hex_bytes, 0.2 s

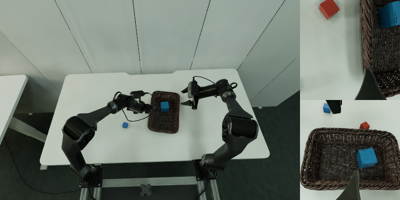R 174 767 463, -70 69 18, 13 -12 98, 69. L -45 845 419, 39 90 20, 92 -37 -15, 49. Camera 998, -2 86 51, 100 2 0

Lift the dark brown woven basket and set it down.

8008008008008008004CA8048087FC7FD80F8067FD
